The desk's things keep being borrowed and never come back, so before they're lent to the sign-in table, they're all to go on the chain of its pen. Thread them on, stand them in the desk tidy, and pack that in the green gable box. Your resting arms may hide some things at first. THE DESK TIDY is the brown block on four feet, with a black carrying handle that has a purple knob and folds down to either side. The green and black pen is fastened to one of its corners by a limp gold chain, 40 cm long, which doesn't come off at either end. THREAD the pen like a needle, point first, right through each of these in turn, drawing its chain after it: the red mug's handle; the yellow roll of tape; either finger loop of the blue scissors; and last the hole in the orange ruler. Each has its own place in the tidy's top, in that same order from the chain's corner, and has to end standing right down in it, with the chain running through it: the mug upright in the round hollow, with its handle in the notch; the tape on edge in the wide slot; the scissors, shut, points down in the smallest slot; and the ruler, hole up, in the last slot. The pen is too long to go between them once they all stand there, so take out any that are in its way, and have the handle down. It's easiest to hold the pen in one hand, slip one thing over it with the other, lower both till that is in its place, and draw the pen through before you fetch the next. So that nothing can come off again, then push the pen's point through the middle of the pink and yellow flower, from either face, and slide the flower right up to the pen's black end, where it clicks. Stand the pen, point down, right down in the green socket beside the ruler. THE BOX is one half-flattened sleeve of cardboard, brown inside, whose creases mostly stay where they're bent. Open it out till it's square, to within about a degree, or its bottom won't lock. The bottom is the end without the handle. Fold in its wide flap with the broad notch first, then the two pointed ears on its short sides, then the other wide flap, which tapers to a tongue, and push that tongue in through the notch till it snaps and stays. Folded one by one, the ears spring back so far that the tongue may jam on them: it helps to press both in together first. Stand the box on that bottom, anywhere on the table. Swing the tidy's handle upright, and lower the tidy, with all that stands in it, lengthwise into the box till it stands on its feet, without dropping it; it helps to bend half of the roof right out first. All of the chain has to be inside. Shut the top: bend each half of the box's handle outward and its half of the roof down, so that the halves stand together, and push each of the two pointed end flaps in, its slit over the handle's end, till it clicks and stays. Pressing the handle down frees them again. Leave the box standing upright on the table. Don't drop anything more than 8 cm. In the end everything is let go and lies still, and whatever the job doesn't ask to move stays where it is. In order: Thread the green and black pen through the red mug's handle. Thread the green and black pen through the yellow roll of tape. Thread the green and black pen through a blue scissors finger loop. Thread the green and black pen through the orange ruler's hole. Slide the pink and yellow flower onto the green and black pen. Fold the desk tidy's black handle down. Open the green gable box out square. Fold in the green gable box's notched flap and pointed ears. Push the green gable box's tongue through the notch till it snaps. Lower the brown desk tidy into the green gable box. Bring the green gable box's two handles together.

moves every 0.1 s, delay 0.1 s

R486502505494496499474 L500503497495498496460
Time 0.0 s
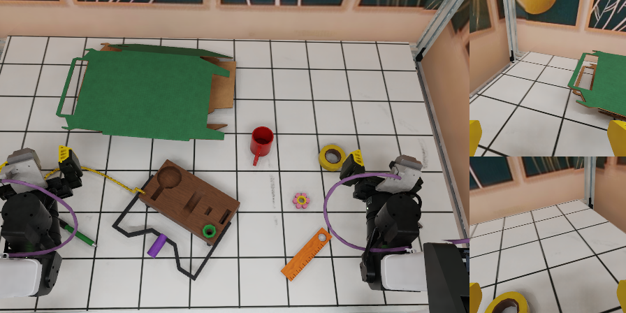C563 R583683343520516597597513478093 L409680342471513595595495530093

R471504510489493498474 L501505494490497493460
R469501513488492497486 L501504493490496492460
R467498516487492496500 L502503494488495489477
R468503515484493495500 L502509494485494488486
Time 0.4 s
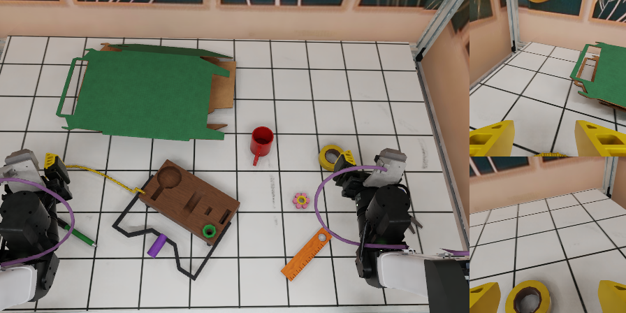C563 R574684345511524596598511486067 L409681340470521593595493532039

R471506512484493495500 L501509494486494489500
R469506512483493494500 L501510492485493489500
R468506512482492493500 L501512490483492488500
R470502511485493494500 L501507492486493489500
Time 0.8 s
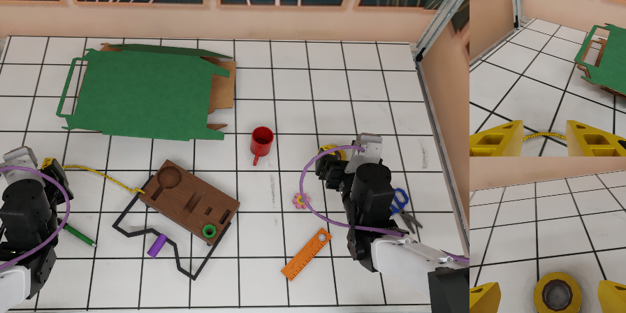C563 R563686350503538592600507494067 L410684338469537588592489537031

R469503511484492494500 L501504490486493489500
R468510510482492493500 L501506489485492488500
R471512509483492493500 L502503490487493489500
R468510509482491493500 L502503490487493489500
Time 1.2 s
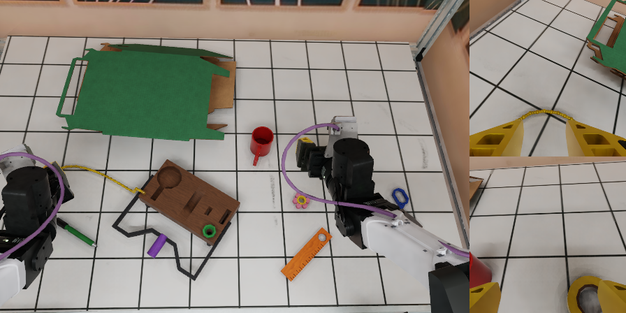C563 R552685354495551586600503503067 L410687336469553579589486544031

R466510509481490494500 L503504488486493488500
R467507509483491495500 L504502490488495489500
R464508508483489495500 L504502489487494488500
R463510506481489494500 L504506488485494487500
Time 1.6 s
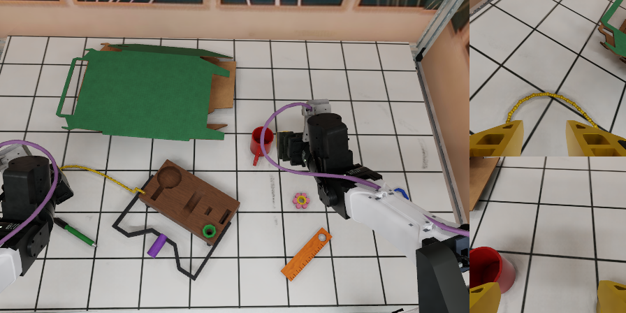C563 R542687359491563577599500512067 L411688333470565570585485551031

R467509505483490495500 L503505489486494488500
R464509505482489495500 L502507488484494487500
R463510503480488494500 L502509486483493487500
R466509503482489495500 L503507488485494488500
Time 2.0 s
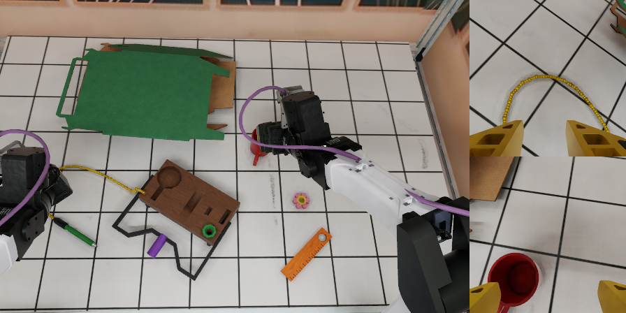C563 R531688364486574566598499521067 L411690331474577559581483557031

R479508497487491496500 L504507486484493487500
R492508490490494496500 L504508484482493486500
R499506491493497497500 L504508483479492484500
R498503495496498498500 L505509481478491484500
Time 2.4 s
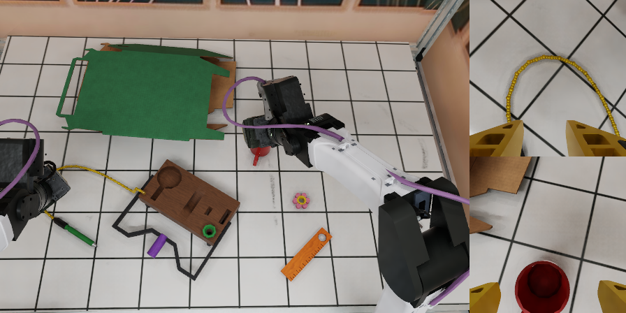C563 R525690365484581557596500528067 L412692329480586547576483563031

R497500498498498499500 L506509479477491483500
R496499500 L507509477476492483500
R496499500 L507508476476492482500
R497500500 L508508476476492482500
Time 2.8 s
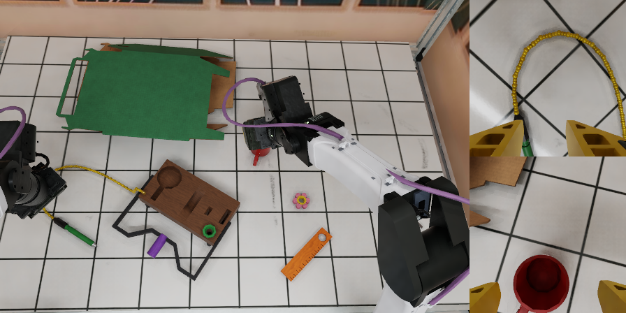C563 R525690364485583554596499528067 L412695326491596526568487572031

R498501499 L509506476477492483500
L509505477478492485500
L509503478481493487500
L508502479482493487500
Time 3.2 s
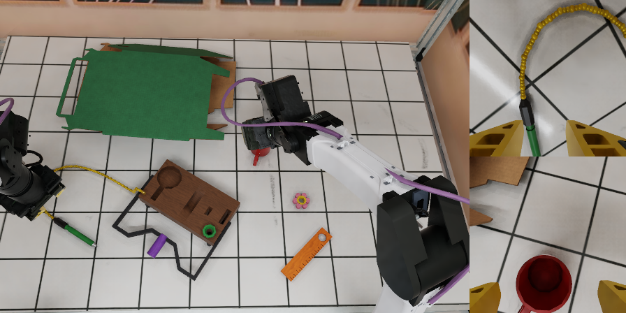C563 R525691364485583553596499529067 L413698323503600509562492578031

L507501479481493487500
L507501480481493487500
L507499482485495490500
L507497483488497493500
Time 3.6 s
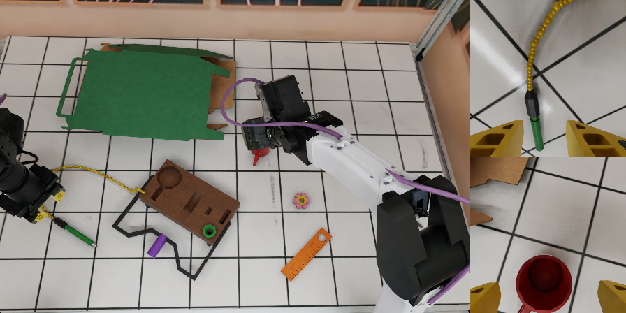C563 R524691364485583553596499529067 L413700320512599496557496582031

L506494486491498495500
L505494488493498496500
L504495489493498496500
L504496489493498497500
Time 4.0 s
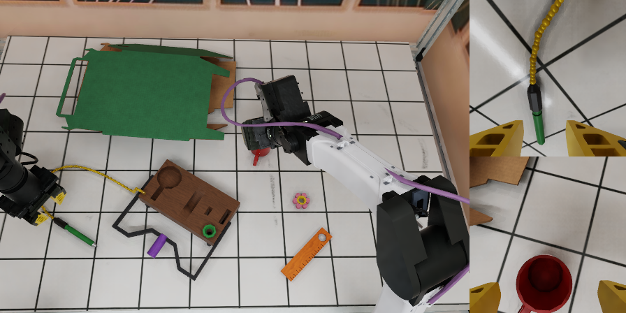C563 R524691364485583553596499529067 L414700319515599494557497582031

L503497490494498497500
L503498491495498498500
L502499493496499499500
L501499496
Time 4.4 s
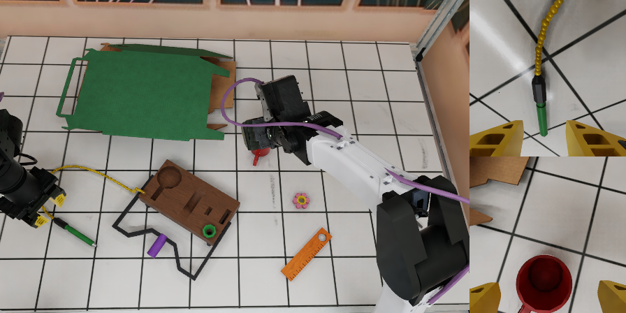C563 R524691364485583553596499529067 L415699317517598489555499583031

hold
hold
hold
hold
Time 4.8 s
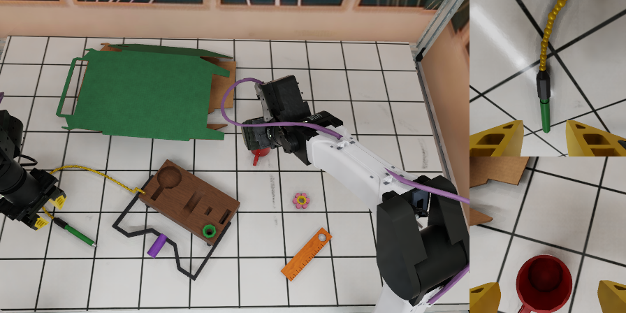C563 R524691364485583553596499529067 L415699316518598488555501584031

hold
L500510500501499500500
L501519498501498500500
L501520498
L501524497500498500500
L501523499501498500500
L501522499
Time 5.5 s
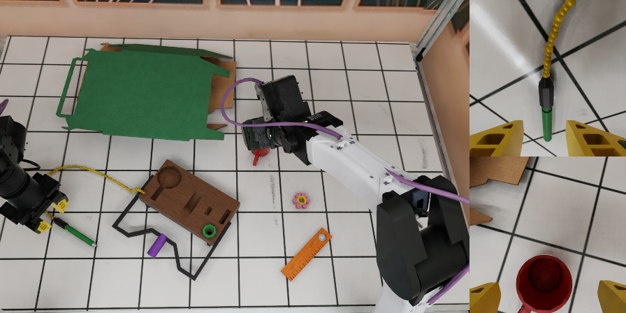C563 R524691364485583553596499529067 L415703315518598487554501584031

L501520500
L501518501
L501516501
L501516500
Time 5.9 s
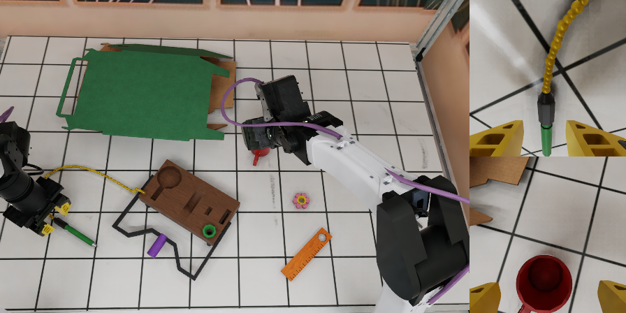C563 R524691364485583553596499529067 L415707315518598487553501585031

L501516499
L501516499
L501514498
L501510499
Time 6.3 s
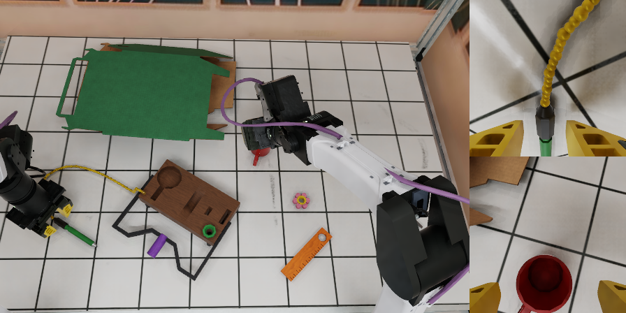C563 R524691364485583553596499529067 L415710315518598488553501585031

L501508499
L501507498
L501507498
L501507497
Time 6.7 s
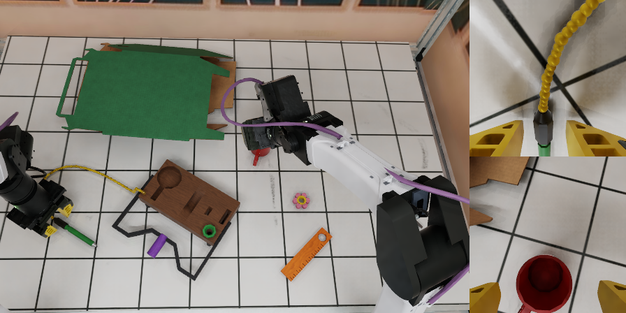C563 R524691364485583553596499529067 L415711316518598488553501585031

L501506498
L501503499
hold
hold
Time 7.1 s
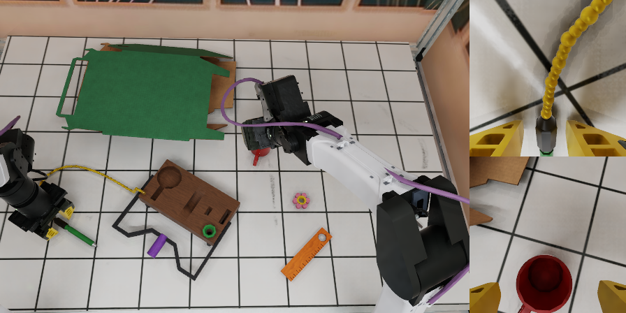C563 R524691364485583553596499529067 L415712315518598488553501585031

hold
L500501500501499500470
L500501500501499500470
L500500499500500501488
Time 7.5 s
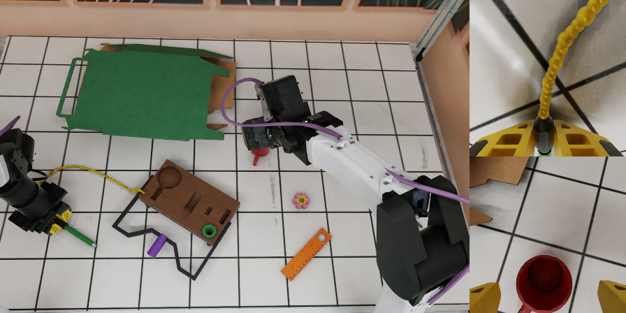C563 R524691364485583553596499529067 L416712315518598489552500585012

L500500499500500501488
L500500499500500501488
hold
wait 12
R499507500500501500518 L499487499
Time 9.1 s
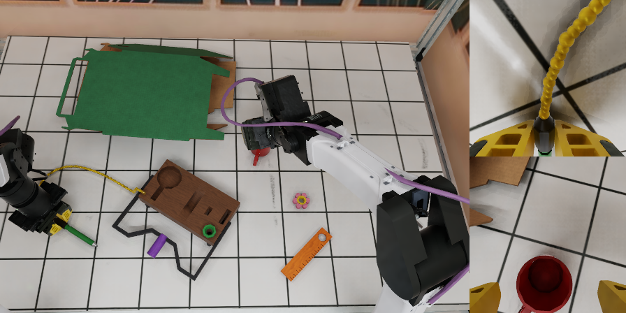C563 R524691364485583554596499529067 L416712315518598489552500586013

R499514500500502500518 L499474499
R499521499500502500510 L499460502501500500490
R500528497499503499500 L500447507
R503527494498503499500 L500451509503500500490
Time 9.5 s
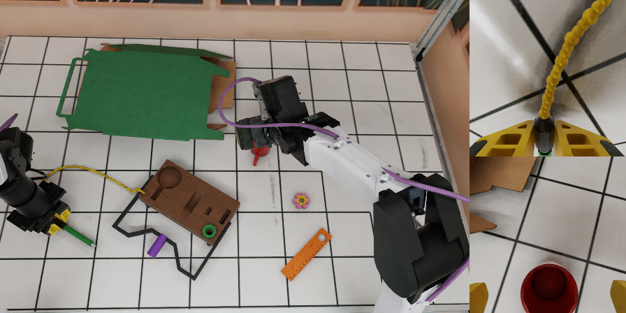C563 R523691365483582555595499530084 L416710314519597487552501586013

R505526493497504498500 L504454513504499500490
R507524494498504498500 L507457515503499499490
R507523495498504498500 L509456521505499498490
R508526494497503498500 L512458530507499497490
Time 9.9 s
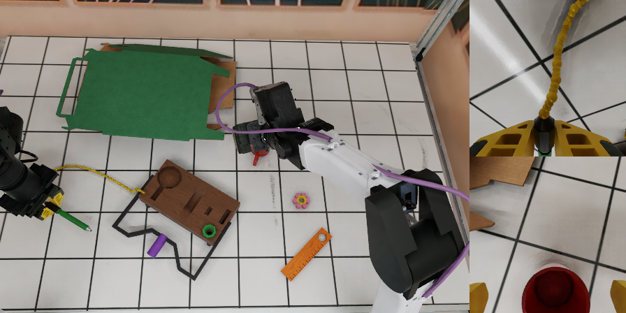C563 R522696365483581555596500530084 L415698321518598494550496586013

R508526494497503498500 L514463531507499497490
R508526493497503498500 L515469531506499497490
R509521493498503498500 L515476535507499496490
R508517493498503498500 L515482535507498496490
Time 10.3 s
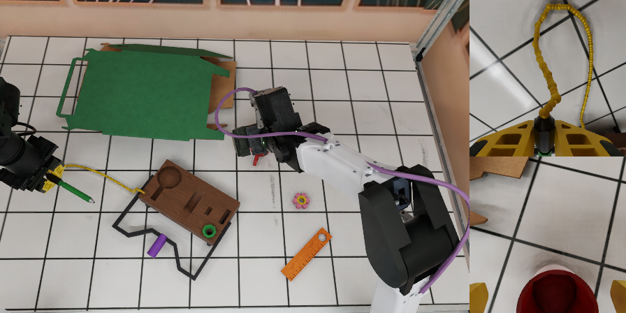C563 R522700365483582555596500530084 L418688332519598504549487586013

R508514493498503498500 L514484535507498496490
R508513494497503498500 L512486529506499497490
R509514493497503498500 L510492528507500497490
R509514492497503497500 L509497526507500498490
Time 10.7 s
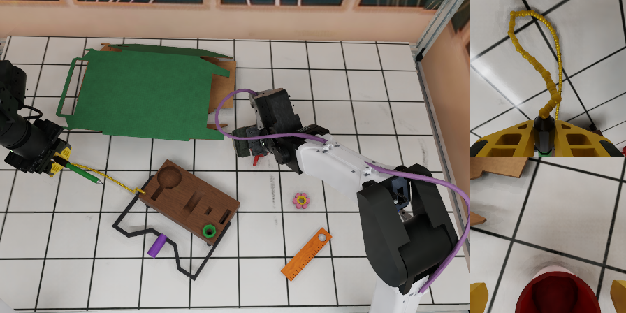C563 R522700365483581556596500529084 L421686340522597508547482586013

R508513493497503497500 L508499525507500498490
R506508496498503498500 L508498525507500498490
R504503498 L507497524508500499490
R503501499 L507496523507501499490
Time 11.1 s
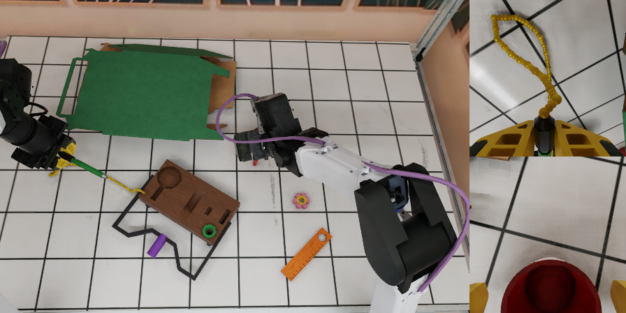C563 R523703364485583554596499528084 L422688343522597510546480587013

L507495521507501499490
L507496520506501499490
L506496520507501499490
L506495518506501499490
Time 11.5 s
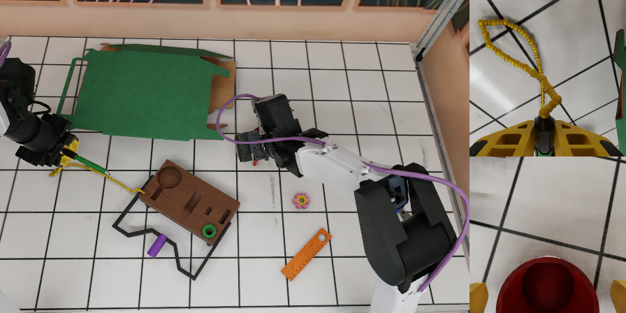C563 R524704364486583554596499526084 L423690346523597513545478587013

L506494516505501499490
L506494513504502499490
L505493512504502499490
L505492512504502499490
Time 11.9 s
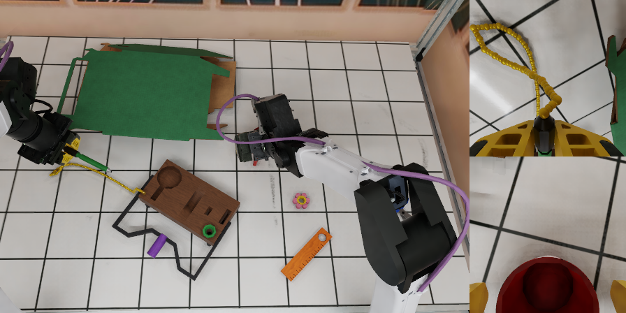C563 R524704364486583554596499526084 L423691348523596514545477586013

L505491511504502499490
L505492510504502499490
L503494506503501499490
L501497503
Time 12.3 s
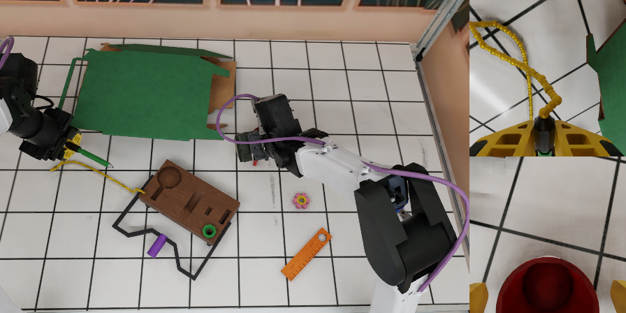C563 R524704364486583554596499526084 L424689350524596517545474585013

L500499502
hold
hold
hold
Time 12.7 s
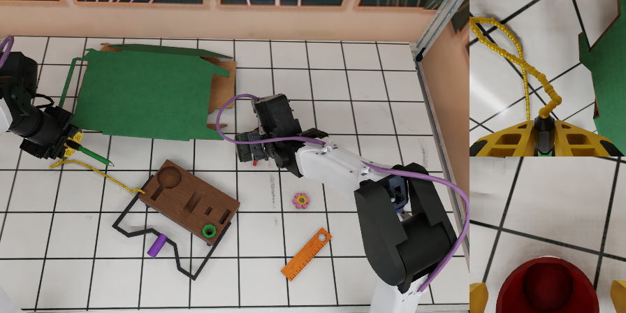C563 R524704364486583554596499526084 L424689350524595517545473585013

hold
hold
R500500499500499500460
R500500499500499500460
R499500499500499500471
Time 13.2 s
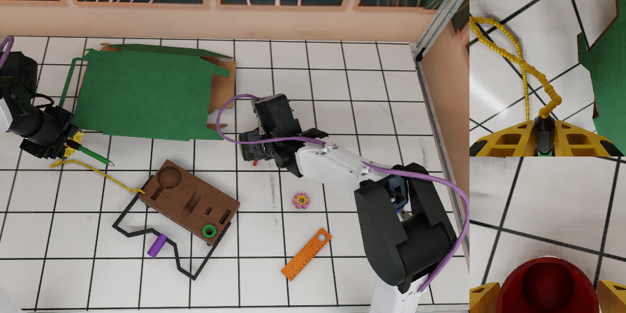C563 R524704364486583554596499526057 L424688351524595518545473585013

R499500499500499500487
R499500499500499500488
R500500499500500500488
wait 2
R500485500
R500471499
R493451496
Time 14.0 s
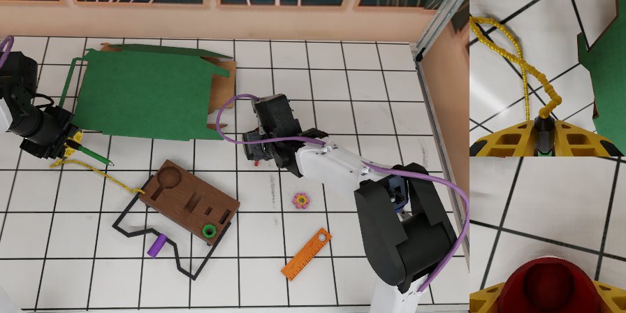C563 R524704363486583554596499526049 L424688351524595518545473585013

R484432495501502501490
R467420493504503502490
R471435495505504502490
R469445487504506501490
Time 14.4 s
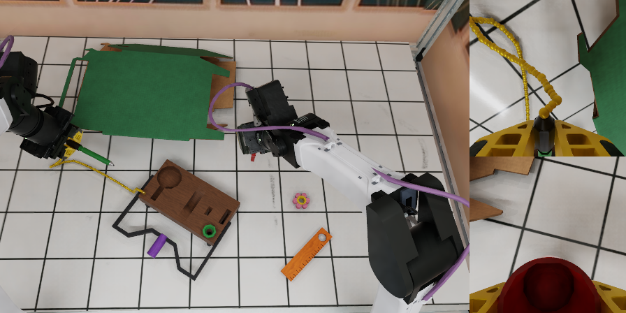C563 R518690361486584552596499528049 L424689351524595518545473585013

R474460484501509500490
R471461484502510500490
R465460485503510501490
R478471491503509501490
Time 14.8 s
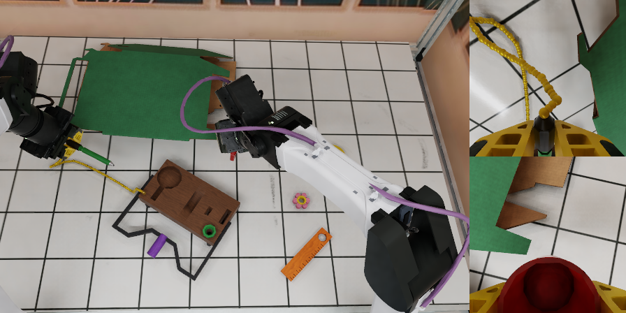C563 R507680355487584553597499525049 L424689351524595518545473585013

R479480492502510500490
R478488490500510499490
R469487488501511499490
R473488490502508500490
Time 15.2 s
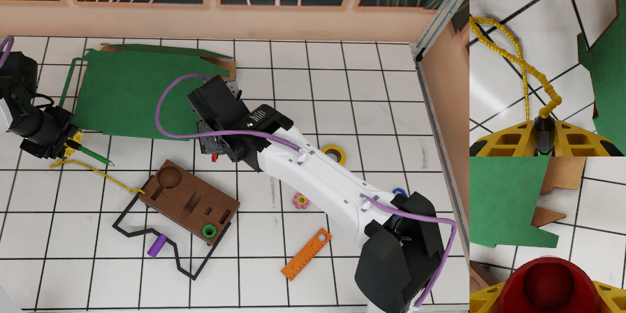C563 R500674352490584554598499520049 L424689351524595518545473585013

R474491489502509500490
R475495490501510499490
R467496489502511499490
R475497491502509499490
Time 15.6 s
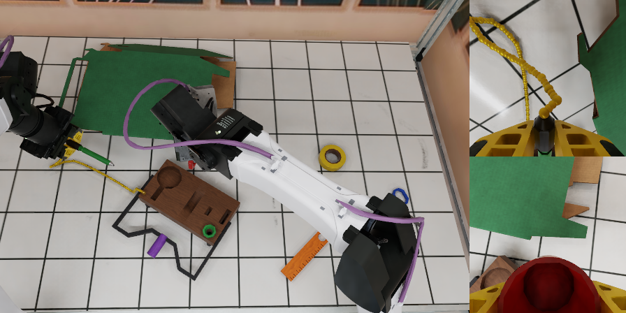C563 R490672347491584554599499516049 L424689351524595518545473585013

R476504488502508499490
R479510489502509499490
R474512491503510499490
R479510493503508499490
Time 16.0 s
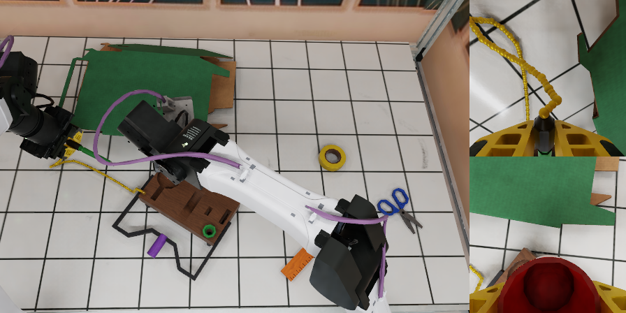C563 R480674342494584554599499512049 L424689351524595518545473585013

R485512495503507499490
R494511500503506500490
R497511504504506500490
R496514504504505500490
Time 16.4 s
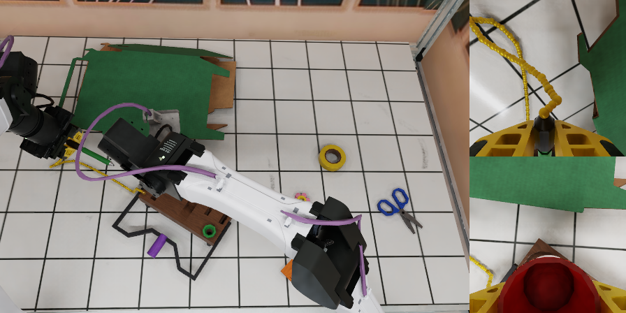C563 R474680339497584554600499508049 L424689351524595518545473585013

R495516503504504499490
R493515503504503500490
R493513503504503500490
R494512504504503500490
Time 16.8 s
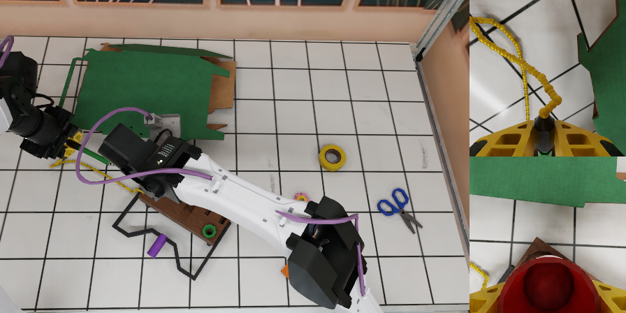C563 R474683338498584554600498507049 L424689351524595518545473585013

R495512505504503500490
R496514504504502500490
R496513504504502500490
R496509504504502500490
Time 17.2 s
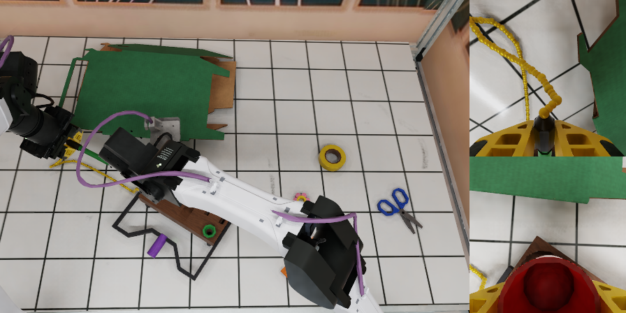C563 R474686338498584554600498506049 L424689351524595518545473585013

R494503505504502501490
R494502505504502501490
R495502504504502500490
R495502504504502500490
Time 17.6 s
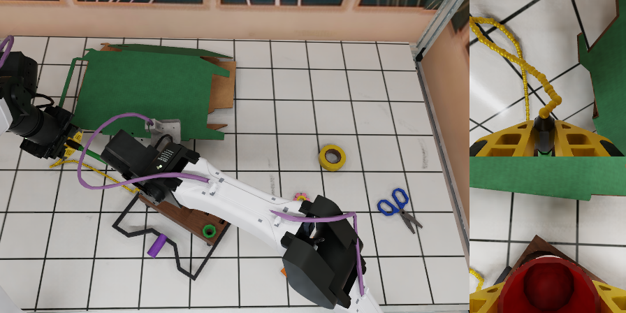C563 R474687338498584554600498506049 L424689351524595518545473585013

R496502504503502500490
R497500503
R498497503
R498495503
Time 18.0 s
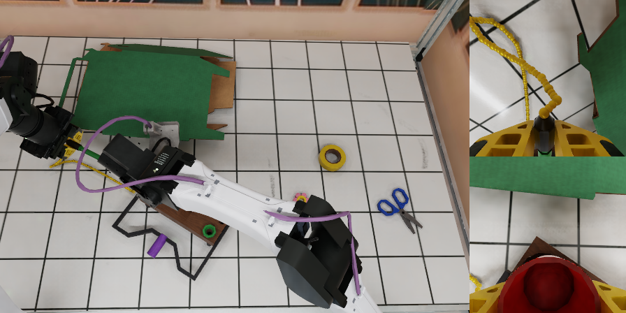C563 R473689339500583555600497505049 L424689351524595518545473585013

R498495502
R497495501
R498496501
R498497500
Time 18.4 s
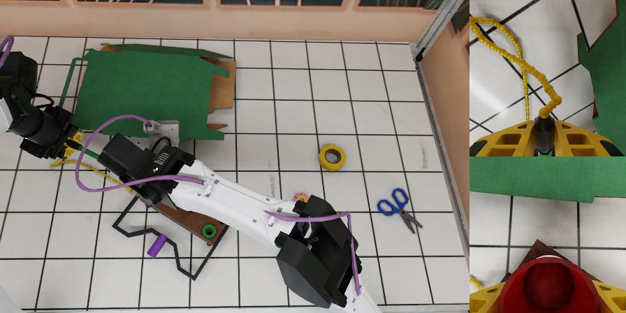C563 R473688339500583556600497504049 L424689351524595518545473585013

hold
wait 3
R499503498500501500490
R497505497499503500490
R497505497499503500490
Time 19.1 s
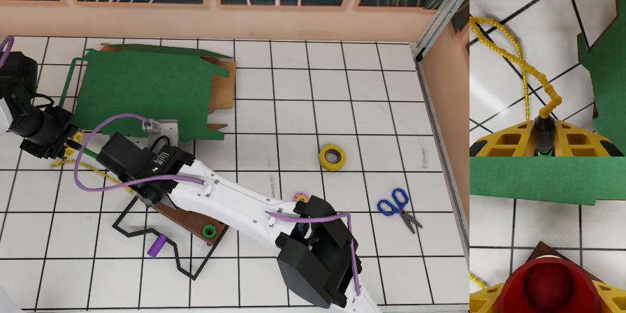C563 R472687339499582557600499504049 L424689351524595518545473585013

R499507498499503499490
R505509497499502497490
R506507498499502497490
R506506498499501497490
